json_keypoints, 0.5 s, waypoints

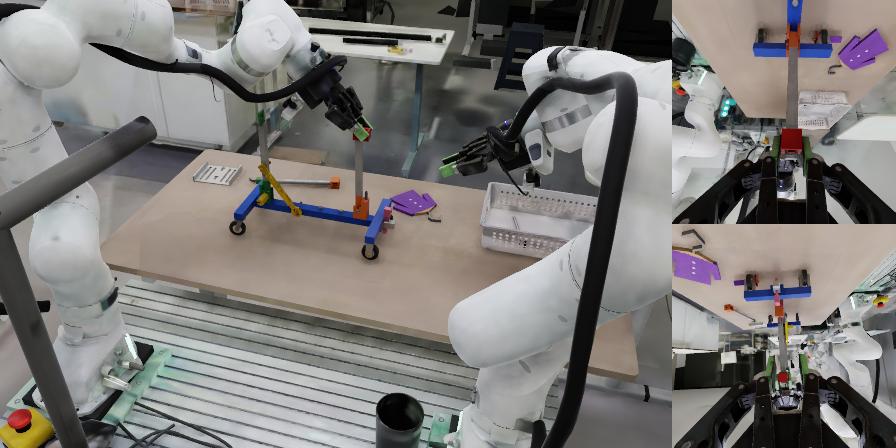R 400 -233 235, 1 83 -56, -100 1 -1, 29. L 420 -42 282, 0 -66 -75, 100 0 1, 23. Camera -731 -326 829, 80 24 -55, 29 -96 0
{"right": {"points": [399.0, -332.3, 302.4, 424.4, -233.4, 234.9, 375.7, -233.0, 234.6]}, "left": {"points": [419.3, 37.3, 372.6, 441.3, -41.6, 282.4, 398.5, -41.6, 282.1]}}

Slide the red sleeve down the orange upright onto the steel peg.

{"right": {"points": [398.1, -332.2, 301.7, 423.3, -233.4, 234.0, 374.8, -233.1, 233.7]}, "left": {"points": [421.0, 30.9, 273.9, 430.7, -45.7, 181.5, 410.3, -45.4, 181.4]}}
